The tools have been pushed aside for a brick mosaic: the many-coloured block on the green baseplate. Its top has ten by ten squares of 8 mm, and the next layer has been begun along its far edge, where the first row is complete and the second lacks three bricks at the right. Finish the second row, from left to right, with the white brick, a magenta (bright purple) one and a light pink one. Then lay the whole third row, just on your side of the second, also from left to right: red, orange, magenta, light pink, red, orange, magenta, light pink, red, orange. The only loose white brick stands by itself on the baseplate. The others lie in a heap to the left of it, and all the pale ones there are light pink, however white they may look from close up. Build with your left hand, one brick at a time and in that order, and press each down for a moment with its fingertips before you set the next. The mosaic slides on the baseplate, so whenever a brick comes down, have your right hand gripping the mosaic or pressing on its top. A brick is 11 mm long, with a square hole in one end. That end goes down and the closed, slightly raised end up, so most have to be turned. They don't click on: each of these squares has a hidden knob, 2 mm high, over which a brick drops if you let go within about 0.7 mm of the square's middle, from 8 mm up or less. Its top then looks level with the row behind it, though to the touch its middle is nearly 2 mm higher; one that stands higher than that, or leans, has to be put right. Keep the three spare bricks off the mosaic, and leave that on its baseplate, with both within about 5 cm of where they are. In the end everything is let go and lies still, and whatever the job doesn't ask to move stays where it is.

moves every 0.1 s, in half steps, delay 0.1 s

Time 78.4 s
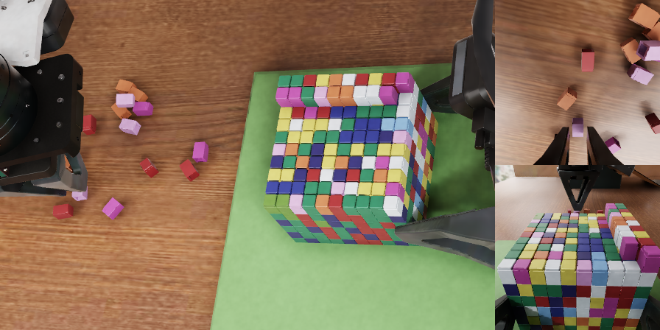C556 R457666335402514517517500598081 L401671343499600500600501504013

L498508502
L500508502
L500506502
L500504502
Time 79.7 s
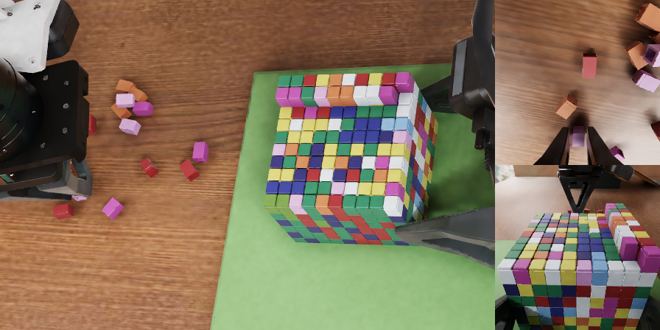C556 R457666335402514517517500598081 L401673343500600500600500504013

L500500500500500500493
hold
hold
hold
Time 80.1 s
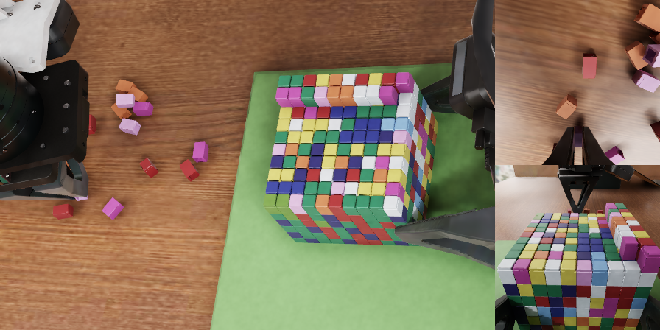C556 R457666335402514517517500598081 L401673343500600500600500504006

hold
L502468508508500498506
L503438516516500497500
L503430516516500497500
L503428516516500497500
L509452514508510498500
L516470515504520501500
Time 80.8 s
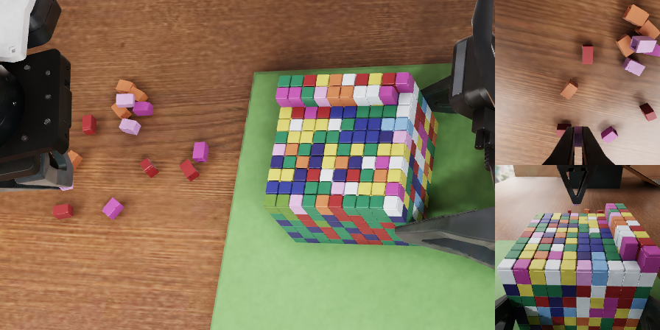C556 R457666335402514517517500598081 L400667342500600502600500504006

L518482518504528501500
L520494516502532502500
L517506513500526500500
L515512511500520500500
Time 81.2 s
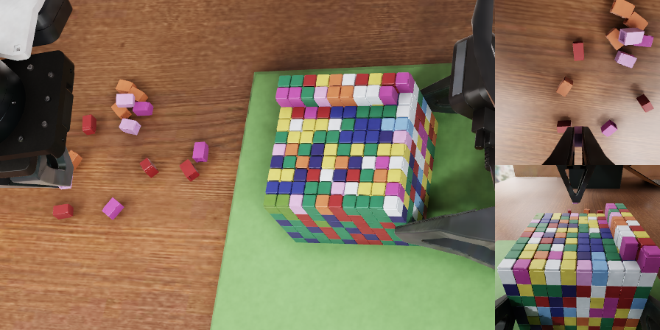C556 R457666335402514517517500598081 L401668342499600500600501492006

L513510513502512500500
L513508513502510500500
L512508510502508500500
L510508510502506500500
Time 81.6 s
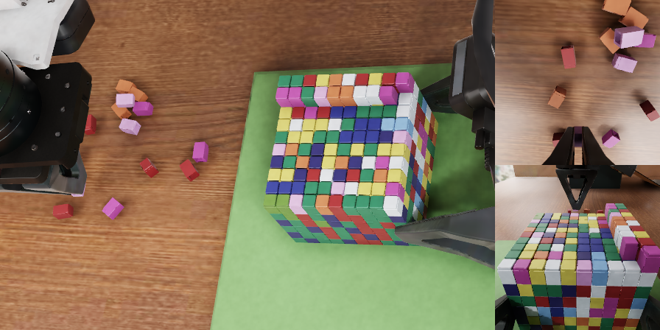C556 R457666335402514517517500598081 L401671343499600499599501488006

L510508508
L509506504
L509506502
L508504500
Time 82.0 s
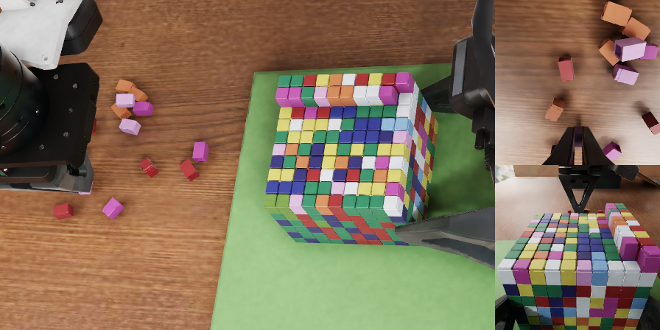C556 R457666335402514517517500598081 L402672344499600500599501488006

L508504498
L507502496
L508502498
L508502498
L508500498
L507500496
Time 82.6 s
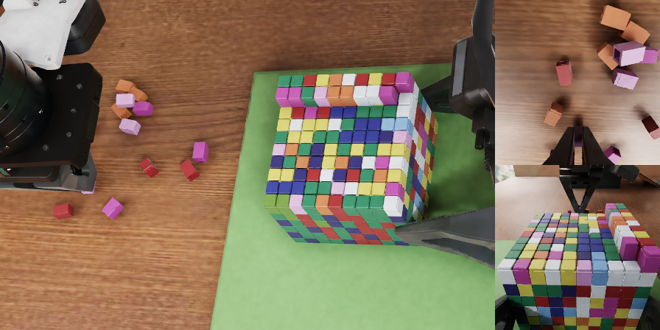C556 R457666335402514517517500598081 L402673344499600500599501487006

L506500499
hold
hold
hold
L502500500500500498514
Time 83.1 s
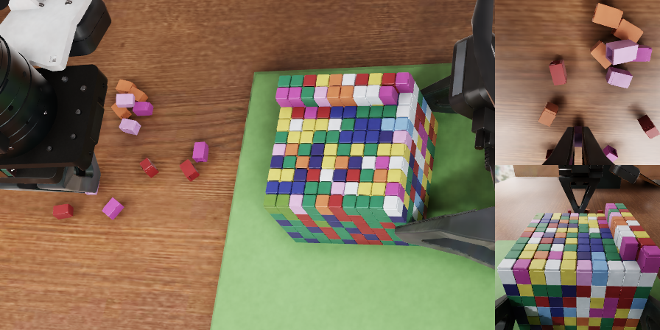C556 R457666335402514517517500598081 L402673344499600500599501486006

L502500500500500498506
hold
hold
hold
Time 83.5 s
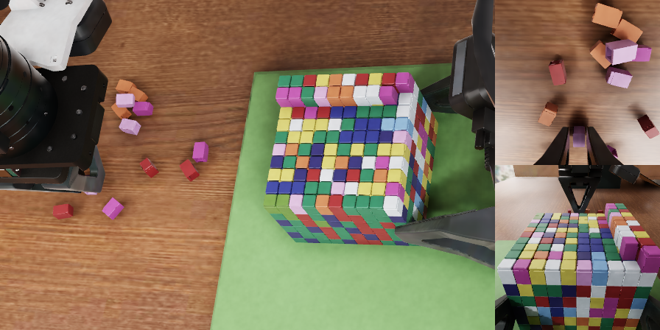C556 R457666335402514517517500598081 L403673344499600500599501486013

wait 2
L498468509508500498500
L498438517516498497500
L500430516516498497500
L500428518516498497500
L502458516502498500500
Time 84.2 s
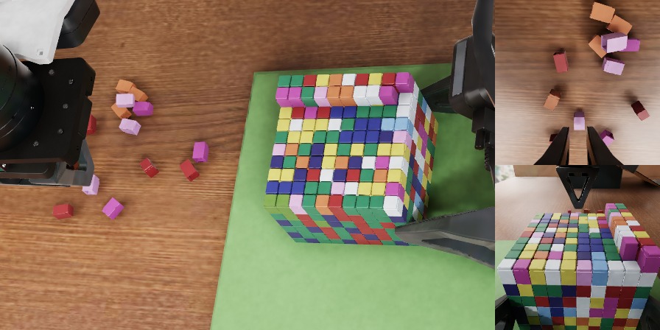C556 R457666335402514517517500598081 L402668343499600503599501485013

L502478516494498501500
L502490520492498500500
L499502515488498501500
L501504512488498501500
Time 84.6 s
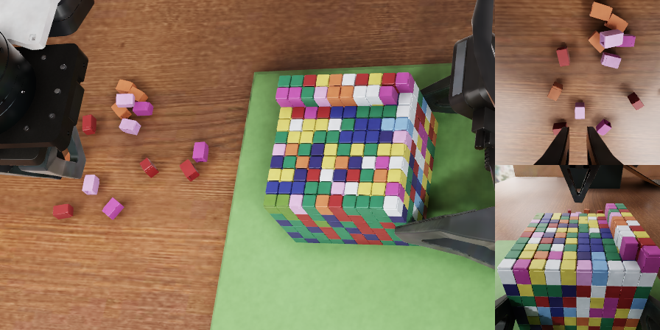C556 R457666335402514517517500598081 L402667343498600495599502485013

L502498518482498502500
L503494522474500504500
L504492528472500502500
L505492530474498502500
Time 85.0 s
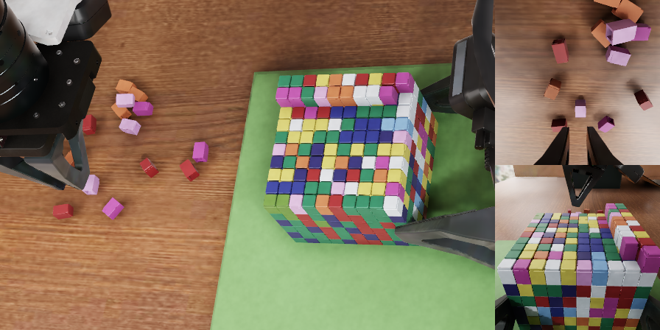C556 R457666335402514517517500598081 L402668342494597477599502485013

L504490528485498499500
L503492524
L502490518
L499488515
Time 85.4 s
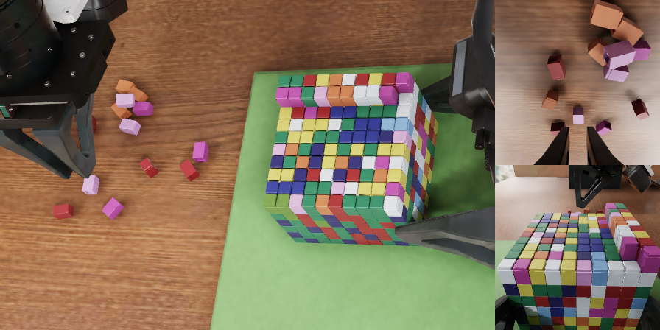C556 R457666335402514517517500598081 L403668344493595470599502484013

L499490515
L499490513
L498492511
L497496507
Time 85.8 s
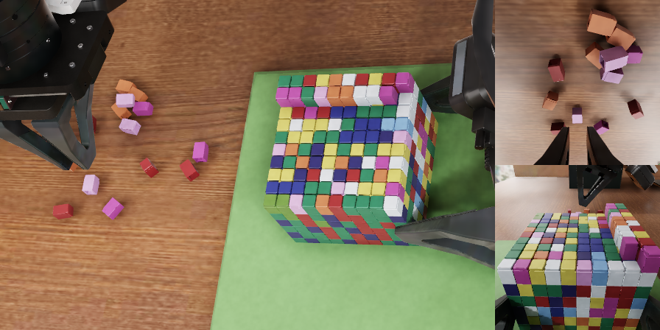C556 R457666335402514517517500598081 L403667345494595470599501484013

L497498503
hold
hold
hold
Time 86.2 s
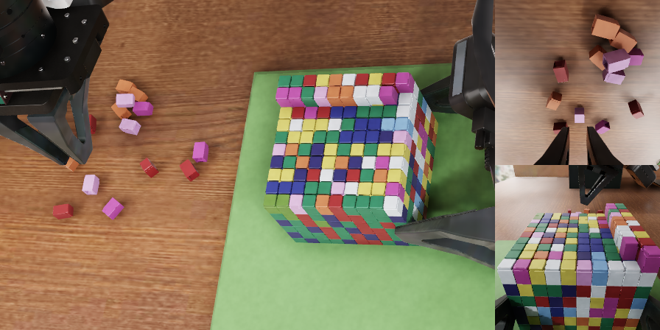C556 R457666335402514517517500598081 L403667346495595471599501485013

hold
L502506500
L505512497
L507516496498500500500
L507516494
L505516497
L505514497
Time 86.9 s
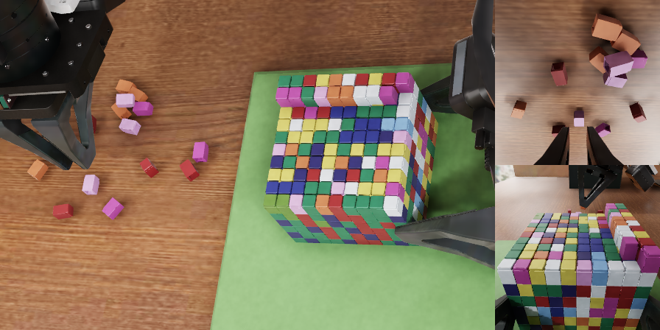C556 R457666335402514517517500598081 L403668346495595469599501485013

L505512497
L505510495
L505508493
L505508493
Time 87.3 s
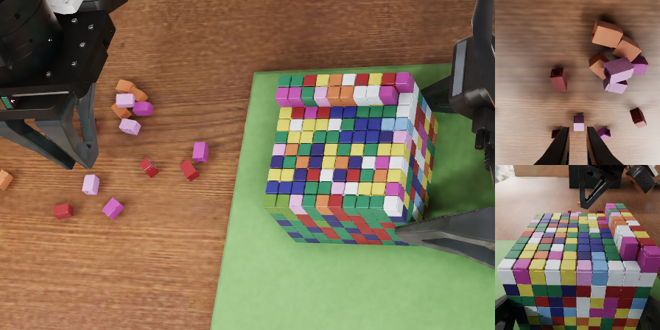C556 R457666335402514517517500598081 L403669346495595470599501485013

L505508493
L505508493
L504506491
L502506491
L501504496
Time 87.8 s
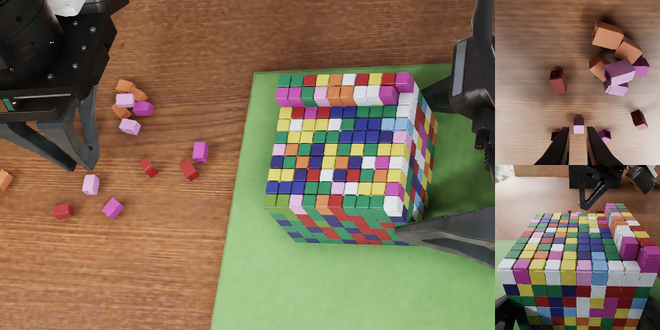C556 R457666335402514517517500598081 L403669346495595470599501485013

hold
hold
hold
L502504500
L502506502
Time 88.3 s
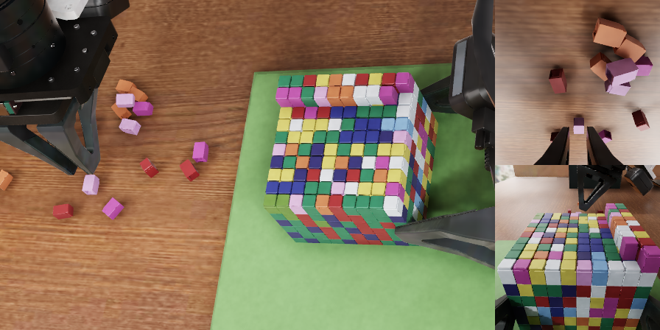C556 R457666335402514517517500598081 L403670346495595470599501486013

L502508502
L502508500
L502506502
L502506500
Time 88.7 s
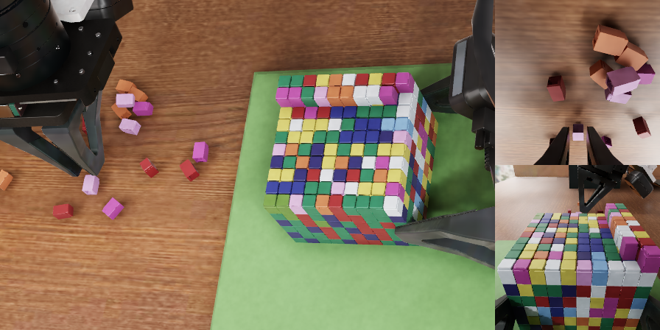C556 R457666335402514517517500598081 L403671346495595470599501486013

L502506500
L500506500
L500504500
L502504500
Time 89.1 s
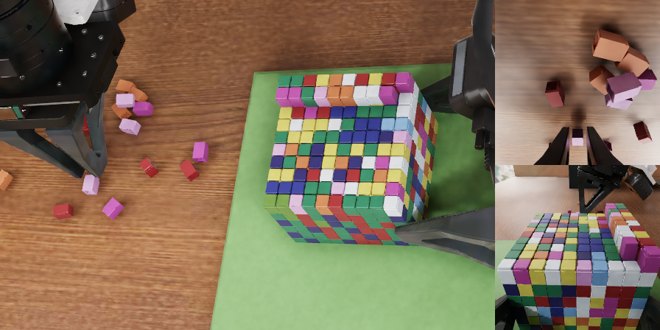C556 R457666335402514517517500598081 L403672346495595470599501486013

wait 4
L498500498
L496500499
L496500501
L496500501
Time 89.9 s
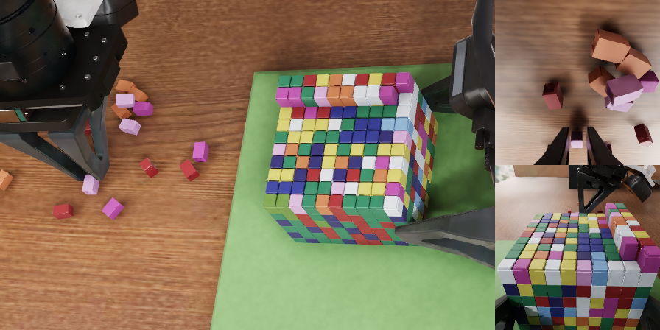C556 R457666335402514517517500598081 L403672345495595469599501486013

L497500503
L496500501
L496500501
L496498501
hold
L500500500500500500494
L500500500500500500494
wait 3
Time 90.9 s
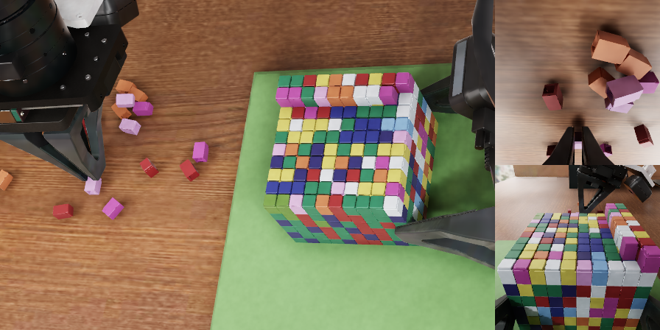C556 R457666335402514517517500598081 L403672345495595469599501486006

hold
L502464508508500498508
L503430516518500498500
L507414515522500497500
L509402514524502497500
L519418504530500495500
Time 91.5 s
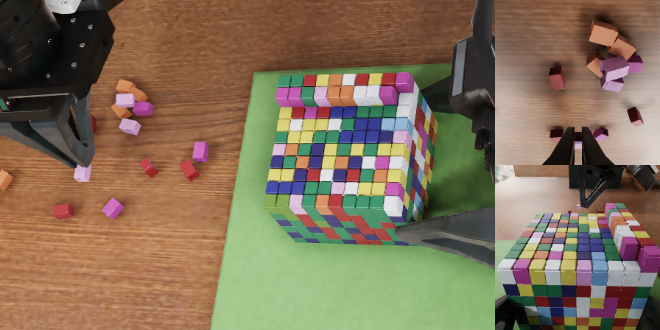C556 R457666335402514517517500598081 L403665346496597475599501486006

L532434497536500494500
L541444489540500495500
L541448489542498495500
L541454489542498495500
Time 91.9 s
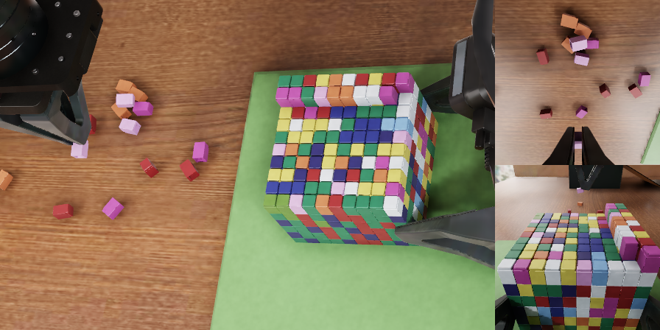C556 R457666335402514517517500598081 L408659345498600491599500484006

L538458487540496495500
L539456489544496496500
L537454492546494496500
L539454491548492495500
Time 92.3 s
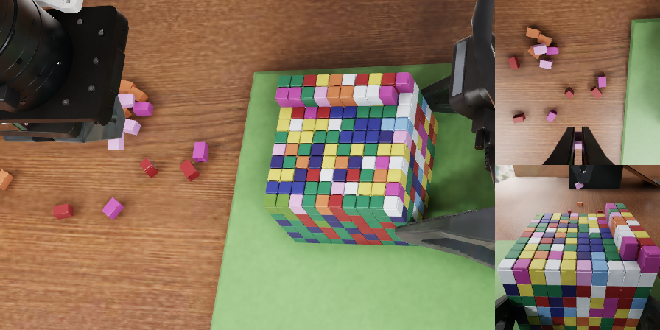C556 R457666335402514517517500598081 L418655343504599516598499481006

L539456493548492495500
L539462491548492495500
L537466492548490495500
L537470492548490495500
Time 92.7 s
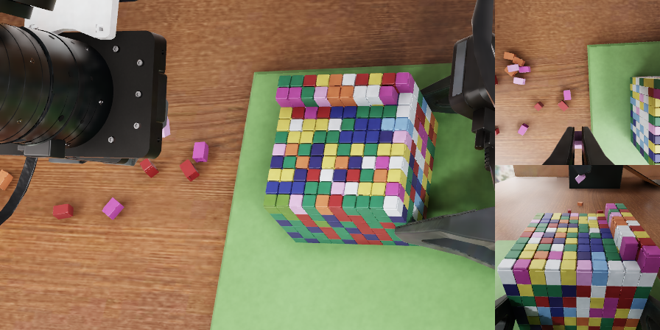C556 R457666335402514517517500598081 L427651341510591541598499479006

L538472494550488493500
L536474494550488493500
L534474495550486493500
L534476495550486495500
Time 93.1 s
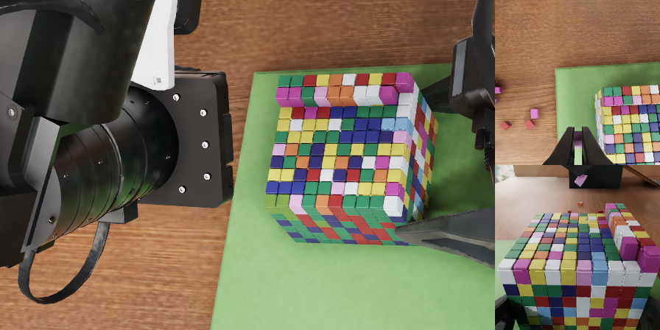C556 R457666335402514517517500598081 L437650339516577562597498478006

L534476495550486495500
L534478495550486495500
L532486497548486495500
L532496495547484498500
